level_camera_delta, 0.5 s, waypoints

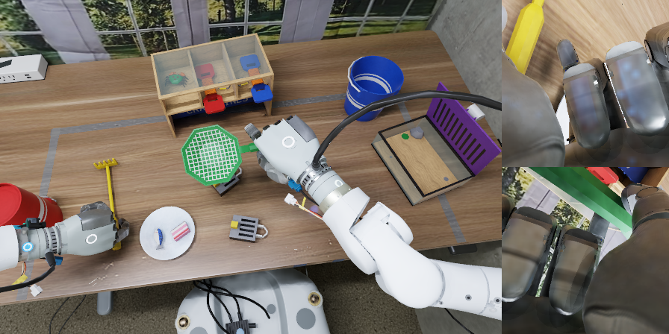R 11 550 336, -17 81 56, 28 59 -76, 15, tips -53 -149 231, -51 -173 232, -23 -143 136, -2 -144 133, 17 -150 125. L -344 736 236, -23 70 68, 95 0 32, 45, tips -82 136 221, -82 191 222, -45 148 126, -24 151 123, -4 157 116. Camera 772, 0 89 47, 100 1 0

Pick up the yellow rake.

R483529507483514503485t500500500i500501500 L505526499500501500458t506512497i506486497
